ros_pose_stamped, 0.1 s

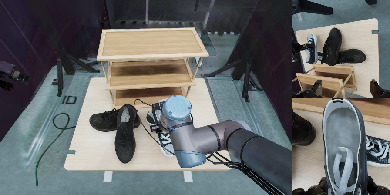R 384 -87 113, 24 0 -97, 22 -97 6, 73. L 371 367 439, 25 -48 -84, 14 88 -46, 87. Camera 73 2 761, 61 0 -79, 0 -100 0
right_pose: {position: {x: 0.3844, y: -0.0871, z: 0.1128}, orientation: {x: 0.986, y: 0.115, z: 0.119, w: 0.015}}
right_gripper: {position: 0.0732}
left_pose: {position: {x: 0.3705, y: 0.3667, z: 0.4389}, orientation: {x: 0.036, y: 0.959, z: -0.244, w: 0.139}}
left_gripper: {position: 0.0875}

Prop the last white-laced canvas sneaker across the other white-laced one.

right_pose: {position: {x: 0.3926, y: -0.0617, z: 0.1000}, orientation: {x: 0.993, y: 0.004, z: 0.115, w: 0.001}}
right_gripper: {position: 0.0326}
left_pose: {position: {x: 0.3702, y: 0.3667, z: 0.4388}, orientation: {x: 0.036, y: 0.959, z: -0.244, w: 0.139}}
left_gripper: {position: 0.0876}
